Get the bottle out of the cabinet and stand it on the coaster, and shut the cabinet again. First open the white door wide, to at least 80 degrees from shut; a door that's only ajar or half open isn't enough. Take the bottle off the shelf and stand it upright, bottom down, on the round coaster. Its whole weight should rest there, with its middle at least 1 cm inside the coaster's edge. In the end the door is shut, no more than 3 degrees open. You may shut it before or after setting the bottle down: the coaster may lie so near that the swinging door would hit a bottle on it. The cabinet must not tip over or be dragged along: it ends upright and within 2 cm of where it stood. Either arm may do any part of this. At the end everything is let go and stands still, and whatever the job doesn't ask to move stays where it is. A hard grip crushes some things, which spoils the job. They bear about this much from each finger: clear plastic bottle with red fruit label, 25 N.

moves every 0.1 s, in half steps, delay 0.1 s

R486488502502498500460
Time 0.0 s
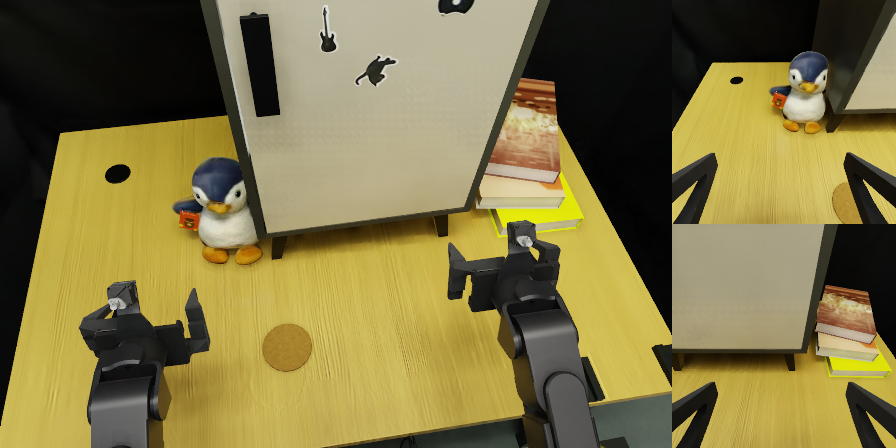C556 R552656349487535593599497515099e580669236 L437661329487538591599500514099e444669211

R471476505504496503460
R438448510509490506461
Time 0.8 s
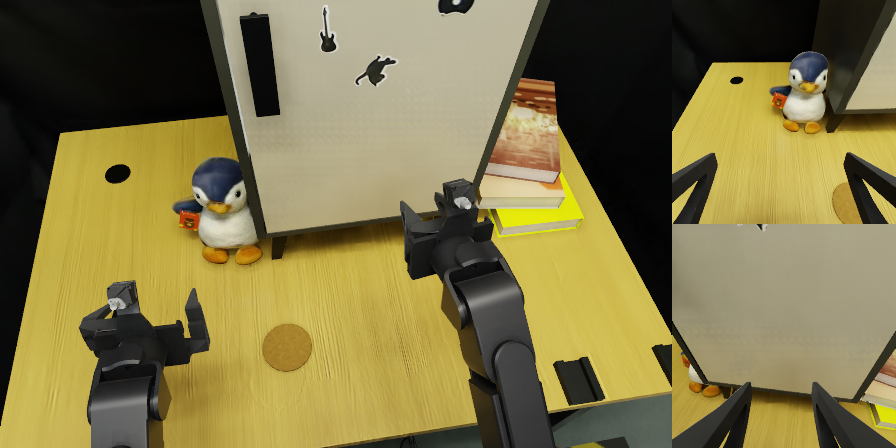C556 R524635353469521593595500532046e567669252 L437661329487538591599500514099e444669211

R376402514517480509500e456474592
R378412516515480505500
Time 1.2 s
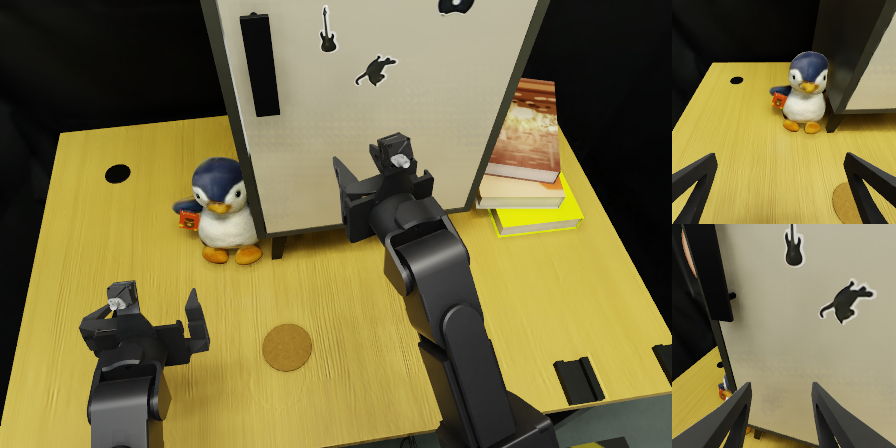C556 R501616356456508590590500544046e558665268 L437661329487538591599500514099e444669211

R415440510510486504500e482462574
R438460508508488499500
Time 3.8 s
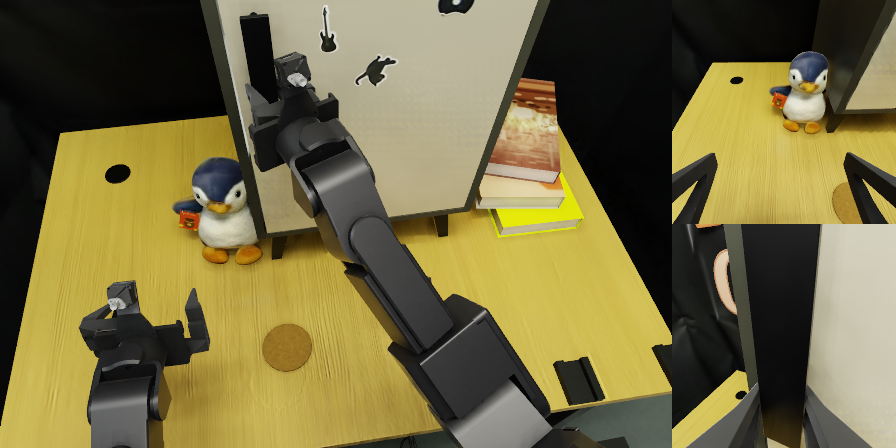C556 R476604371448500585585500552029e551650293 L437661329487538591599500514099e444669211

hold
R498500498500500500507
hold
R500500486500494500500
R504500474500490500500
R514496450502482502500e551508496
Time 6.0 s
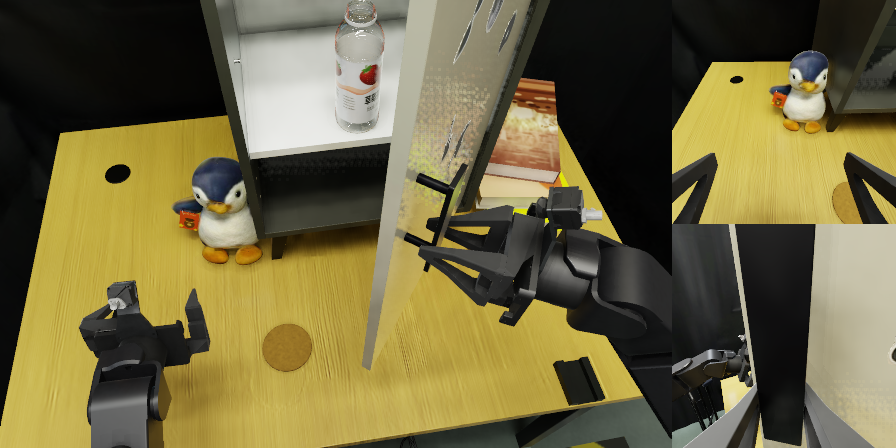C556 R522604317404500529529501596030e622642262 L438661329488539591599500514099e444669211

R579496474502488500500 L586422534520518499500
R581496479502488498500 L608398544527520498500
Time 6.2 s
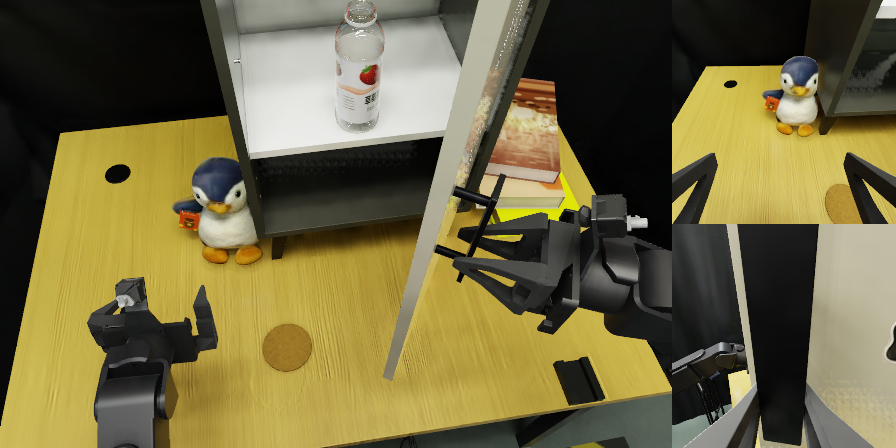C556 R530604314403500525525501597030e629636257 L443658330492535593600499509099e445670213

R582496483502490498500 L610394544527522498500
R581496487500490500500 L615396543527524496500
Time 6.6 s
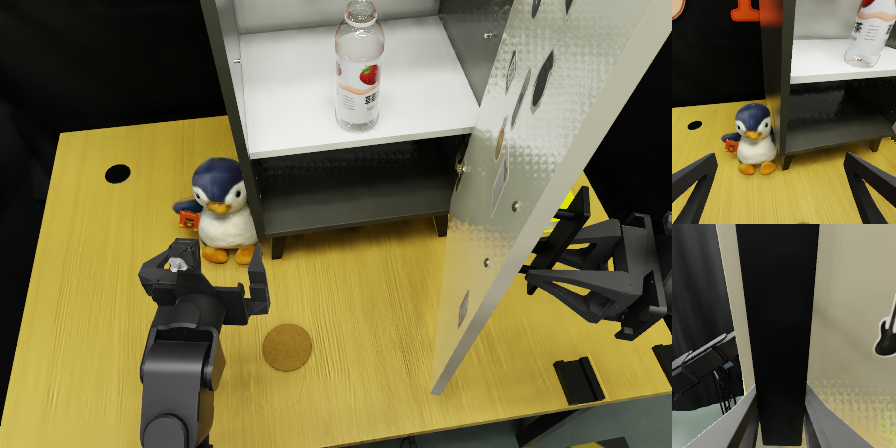C556 R546604311401500517517500599030e639626248 L464640339506520598600498494099e451670226

R581498499502492500500 L607402540525522498500e508486586
R576498504 L592418533521518497500e495484578
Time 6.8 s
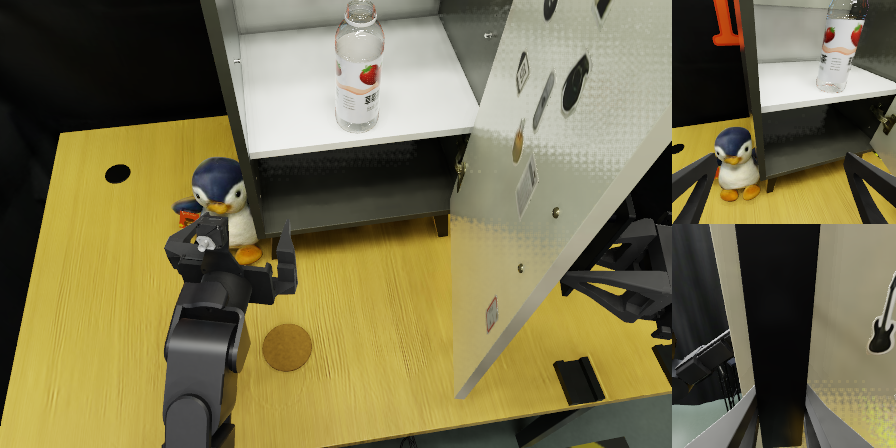C556 R554604311401500514514500599030e641621246 L474630342513511599599498487099e454670233

R572496508500498500500 L576436529516516501500
R554498507 L547466520510510502500
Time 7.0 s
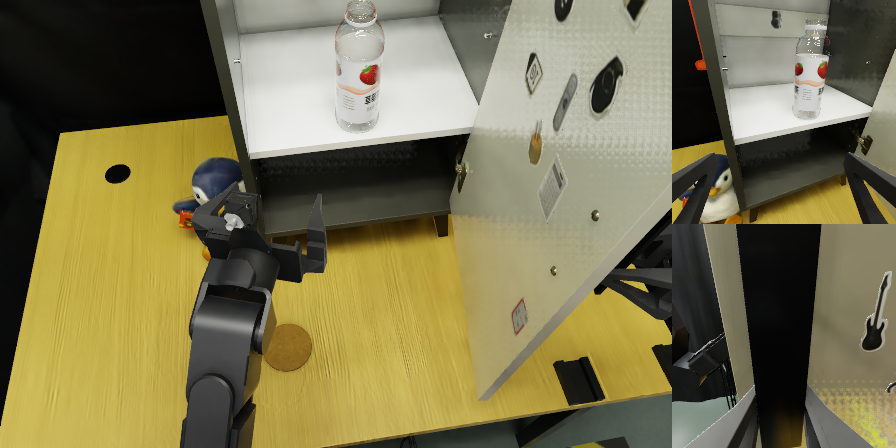C556 R561604312401499512512500599030e643618244 L483621345519504598598498481099e454668240

R537498506 L536476516506508501500
R518498503 L523486508502506498500e488492524
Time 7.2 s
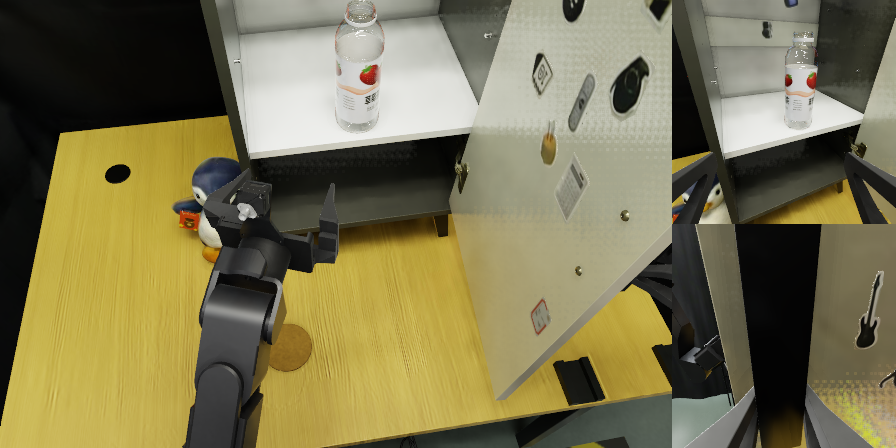C556 R566604313401500512512500599029e645615244 L486619347521501598598500479099e454667244

R510496500 L513490506e485492518
R505496497 L508498503
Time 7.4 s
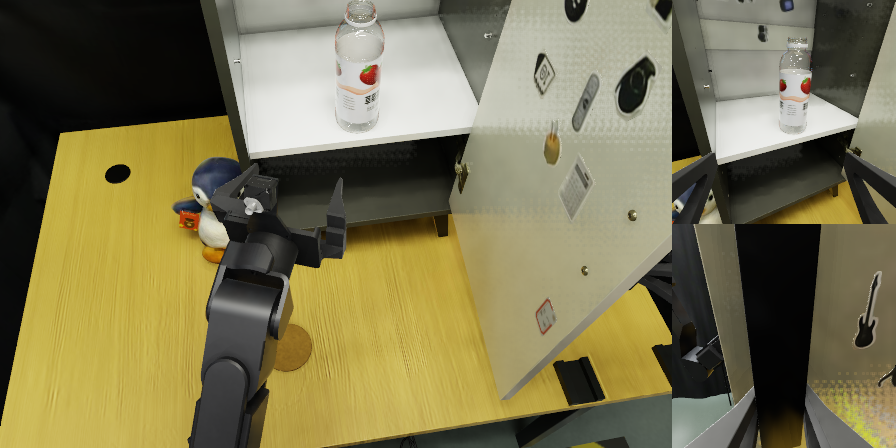C556 R567604313401500512512500599029e645614244 L489617347523500597597498477099e454667245

R505496497
R505496497
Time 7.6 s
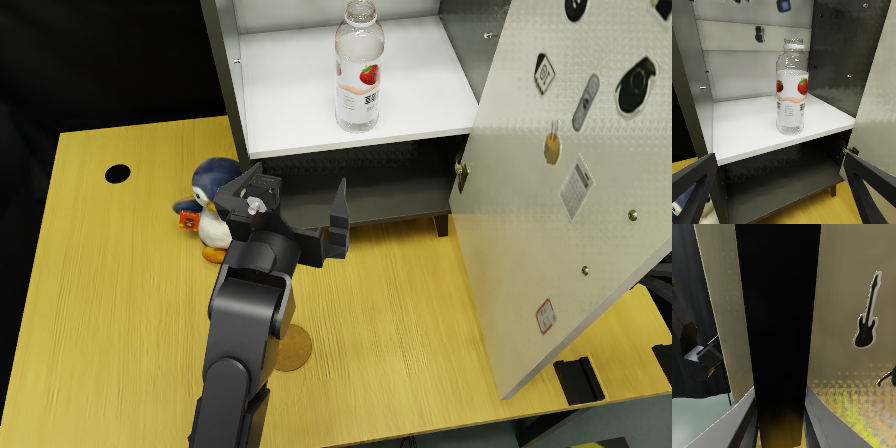C556 R567604313401500512512500599029e645614244 L489617348523500597597498477099e453667246

R505496497
R505496497
R505496497
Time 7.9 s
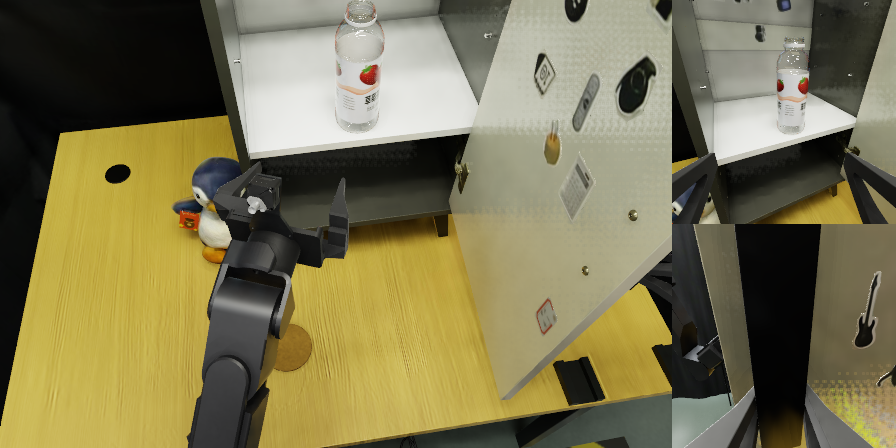C556 R567604313401500512512500599029e645614244 L489617348523500597597499477099e453667246

R503496496
R503496496
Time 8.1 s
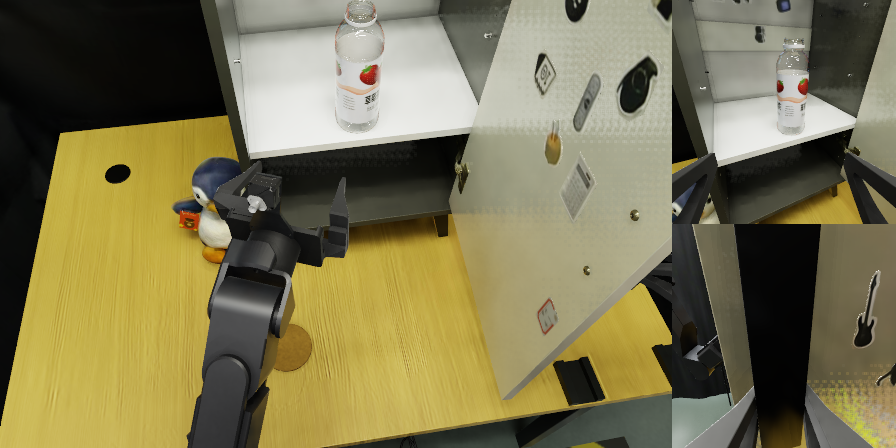C556 R567604313401500512512500599029e645614243 L489617348523500597597499477099e453666246

R501496496
R501496496 L506498513500500500491
R501496496 L510500528500502500491
R503498496 L523498558500506500495e489476557
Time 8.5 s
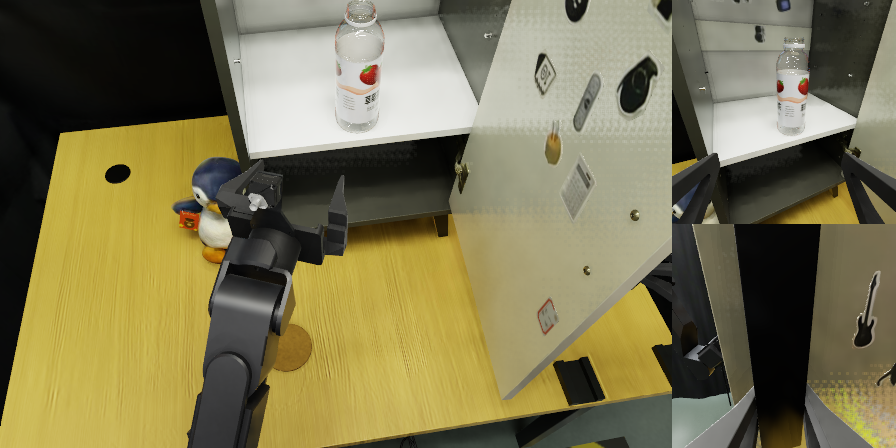C556 R567604313401500512512500599029e645614243 L489617349523500597597499477093e452666248

R503496496 L533500582500508500500e488466575
R503496496 L538502600499508504500
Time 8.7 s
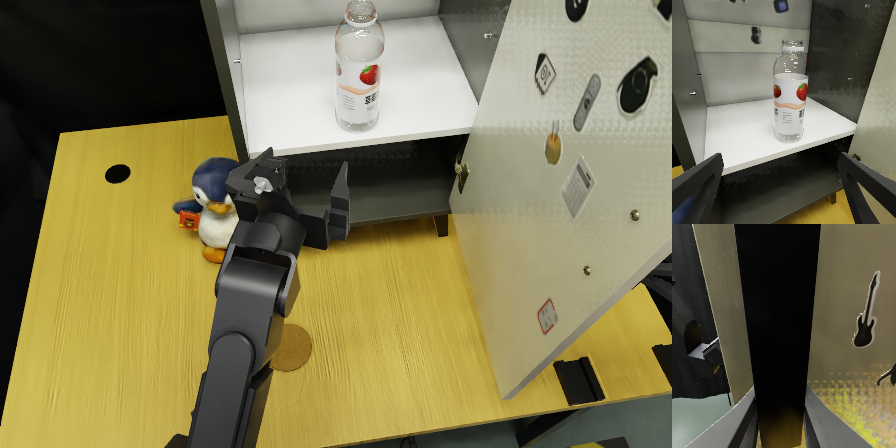C556 R567604313401500512512500599029e645614243 L492616355526498597597498474090e452664253

R501496496 L535512605496508501500
R501496496 L536516591494508501500
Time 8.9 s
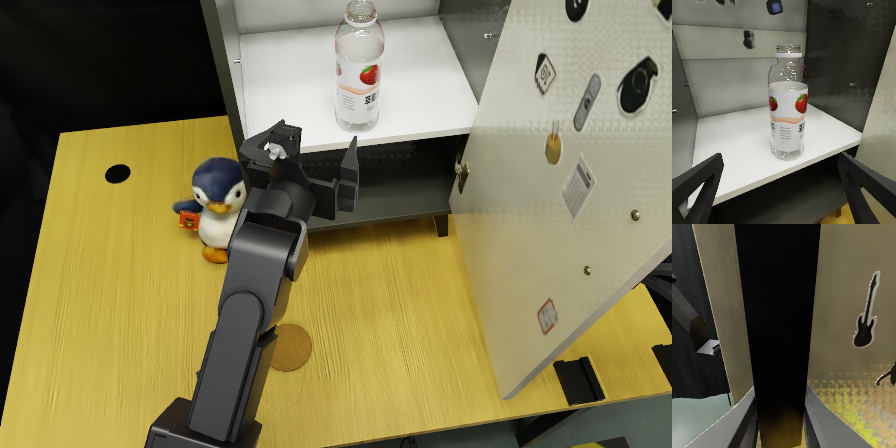C556 R567604313401500512512500599029e645614243 L494615365529498596596500471090e451659262

R501496496 L534510577496506499500e501458565
R501496496 L526506551e492466547
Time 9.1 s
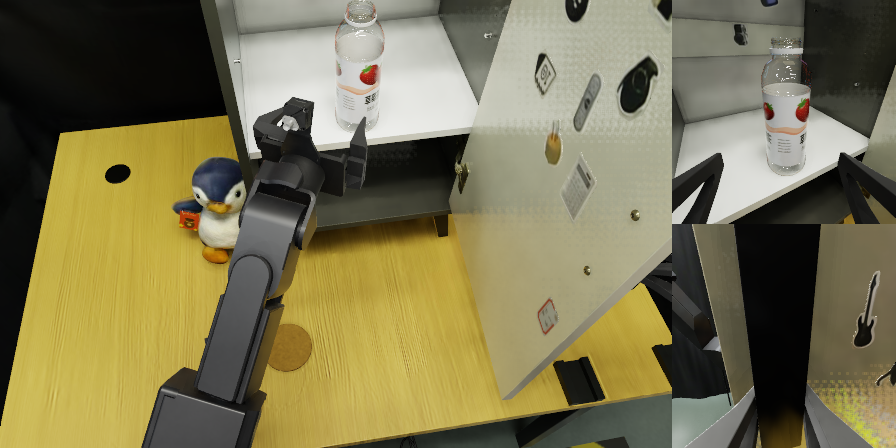C556 R567604313401500512512500599029e645614243 L498616374531498595595500469090e451655269

R502498498 L521510534497504504500
L505512517
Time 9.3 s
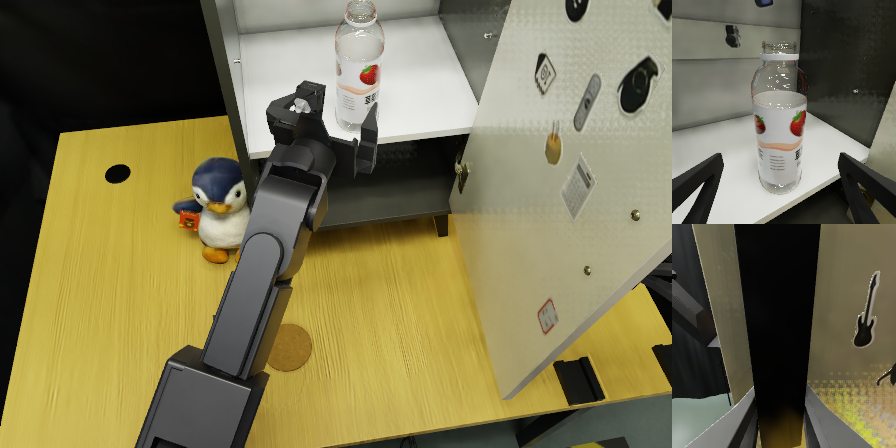C556 R567604313401500512512500599029e645614243 L501615379533498594594499467090e451652273

R501496496 L497510508
R501496496
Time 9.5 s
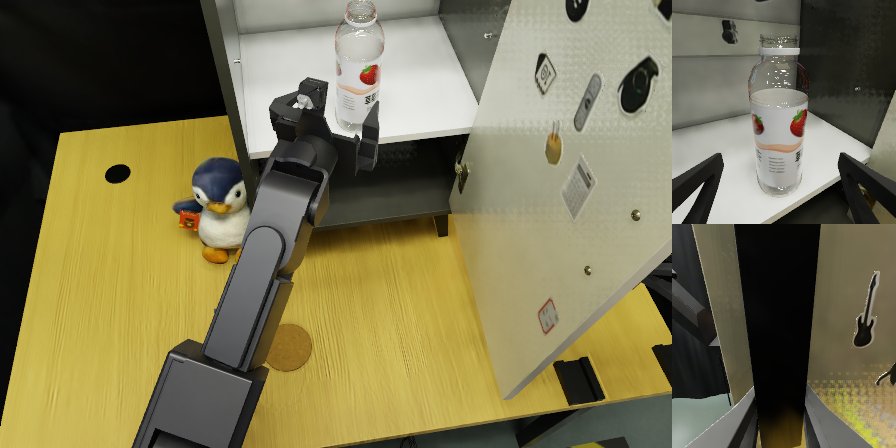C556 R567604313401500512512500599029e645614243 L501616380533499594594499467090e450651274

R500498498
hold
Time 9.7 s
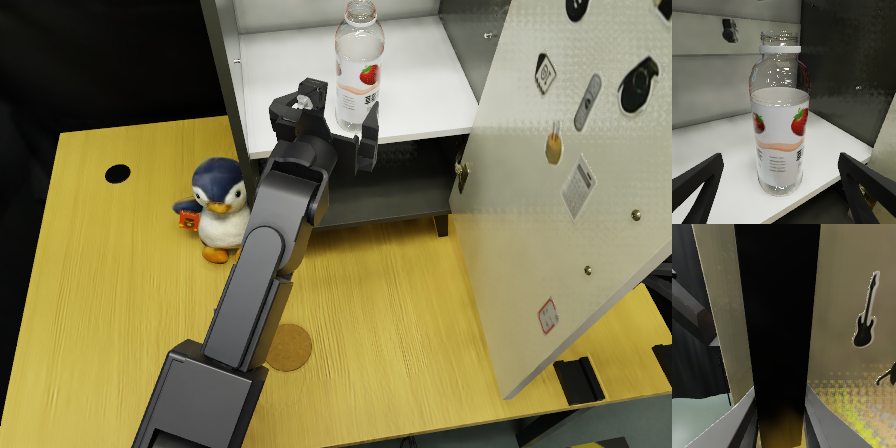C556 R567604313401500512512500599029e645614243 L501617380533499594594499467090e450651274

R501498496
R501496496
R500498498
L504500515
L509500532
R501496496 L521502558
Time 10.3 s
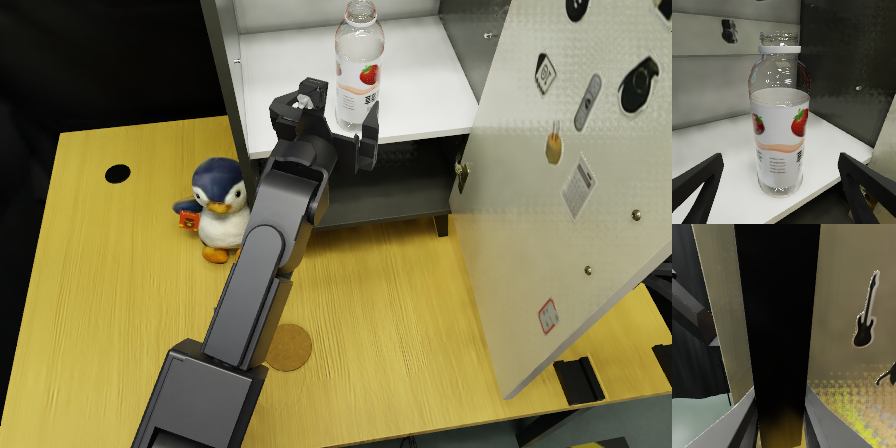C556 R567604313401500512512500599029e645614243 L501617382533499594594500467090e450650275

R501496496 L531502572
R501496496 L538504567e515446557
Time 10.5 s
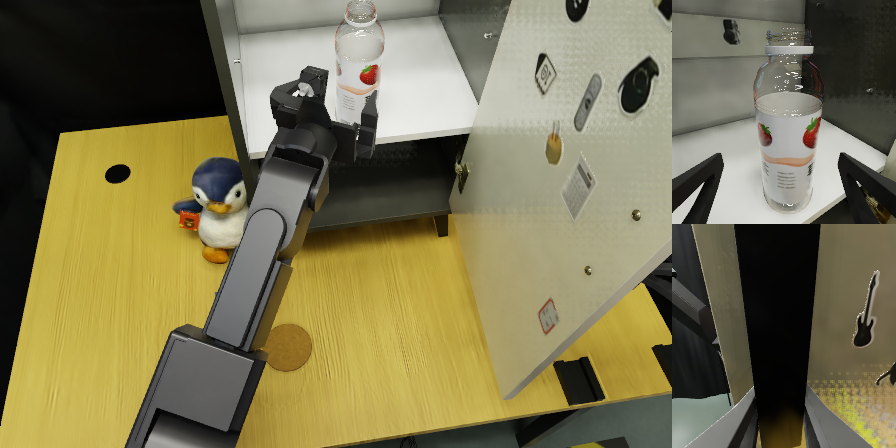C556 R567604313401500512512500599029e645614243 L502617388533498595595501467090e451647279

R500498498 L531508558e508446550
L524512540497500506495
